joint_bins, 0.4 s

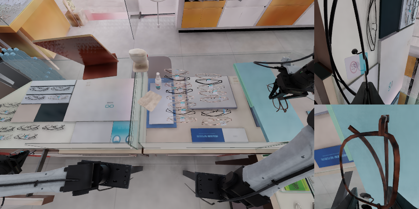R joints -30 122 109 -82 0 -26, 336 -426 320, -8 4 -100, -8 -100 -4, 31. L joints 101 155 110 -54 48 12, 41 687 128, 75 3 -66, 66 4 75, 3. Camera 52 0 767, 43 8 -90, 9 -99 -4

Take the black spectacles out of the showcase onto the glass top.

128 128 128 128 128 129 69 128 128 127 129 128 128 0
